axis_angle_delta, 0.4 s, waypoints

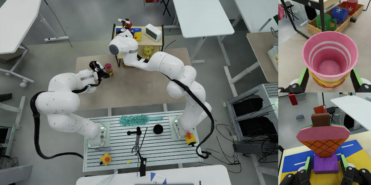R 695 24 361, 86 -29 -43, -32 -95 0, 67. L 519 240 76, 49 -73 -48, -83 -56 0, 80. Camera -149 -4 1176, 35 -2 -93, -9 -100 -2

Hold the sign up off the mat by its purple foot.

right position: 0.1 0.1 0.1; rotation: -0.06 -0.45 -0.89 0.5; gripper: 1.1
left position: -2.6 4.5 5.3; rotation: 0.81 -0.56 -0.17 9.5; gripper: 8.0
